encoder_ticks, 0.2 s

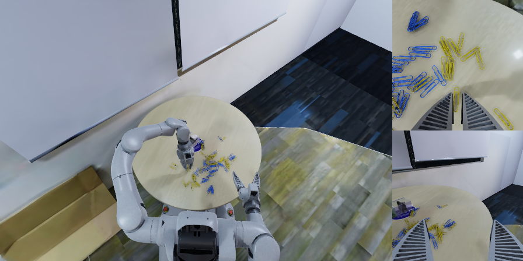R joints -142 5 8 -166 4 -23 8, 363 -256 165, 94 1 -34, 0 -100 -1, 119. L joints -33 24 130 -79 -20 -29 -62, 446 71 31, -22 -8 -97, -32 95 0, 15. Camera -142 0 1317, 56 2 -83, 4 -100 0
430,2105,2139,158,2098,1781,2135,119,1668,2321,3529,1146,1820,1719,1341,15

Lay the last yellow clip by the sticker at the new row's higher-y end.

430,2105,2139,158,2098,1781,2135,119,1658,2291,3558,1162,1808,1705,1360,16
